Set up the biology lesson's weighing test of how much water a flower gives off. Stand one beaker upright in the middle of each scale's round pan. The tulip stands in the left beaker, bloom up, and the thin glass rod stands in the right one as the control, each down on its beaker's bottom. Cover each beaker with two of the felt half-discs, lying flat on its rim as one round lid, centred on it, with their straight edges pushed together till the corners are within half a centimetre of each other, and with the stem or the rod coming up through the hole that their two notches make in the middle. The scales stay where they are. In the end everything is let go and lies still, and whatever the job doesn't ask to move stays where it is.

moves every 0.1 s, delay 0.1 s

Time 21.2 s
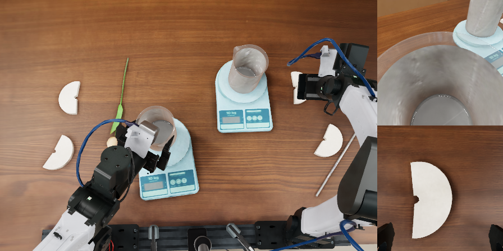C573 R594707347508589546600492500082 L483692303549538579586496449089

R495500501 L501498499
R496500500 L501498499
R497501500 L501498499
L500498499
hold
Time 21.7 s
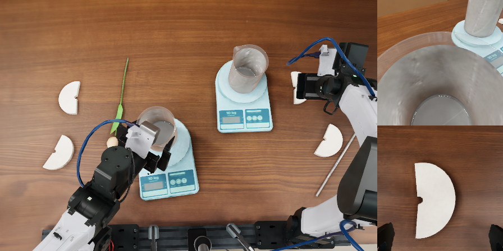C573 R593707348506589545600493501082 L483691303549537579586496448089

hold
hold
L500502500
L500502500
L500502499
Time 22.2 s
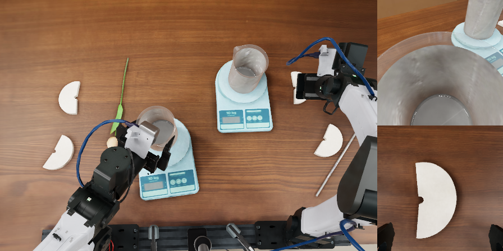C573 R593707348506589545600493501082 L483691303549536579586496449089

L500503499
L500503499
hold
hold
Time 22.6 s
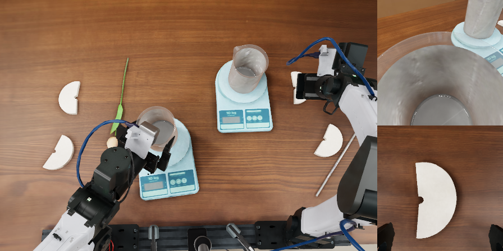C573 R592707348506589545600493501082 L483691303549536579586495448089

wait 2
R500507503498499500500 L501504500499501501490
R499514507497499500500 L503507499497501502490
R497526512494498501493 L503512499495502503490
R496533515493497501493 L503514499494501504490
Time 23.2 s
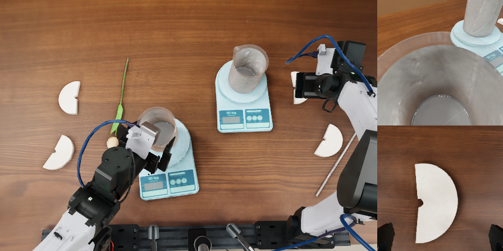C573 R592711350505591542600494502079 L484693303550539578585495448089

R497531514493498501495 L501512500494501504490
R498526510494498501500 L501509500495500503490
R499516507497499500500 L501501502
R500511503498499500500 L501501502
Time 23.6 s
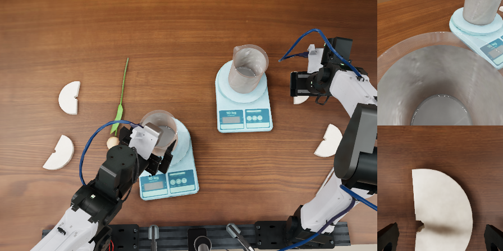C573 R591721353503594535600495505074 L484696302549543576585495448089

R500506501 L501500502
R501503502
hold
L501499502
